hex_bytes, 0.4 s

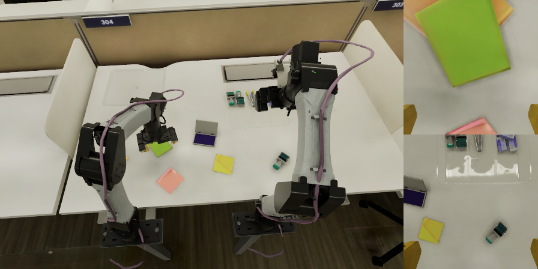R 221 552 465, -3 88 48, 100 -1 8, 94. L -186 800 465, 1 100 2, 95 -1 31, 94. Camera 870, -2 84 54, 100 2 0

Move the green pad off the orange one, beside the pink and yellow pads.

80080080080080080000097F84181B7EB810593000
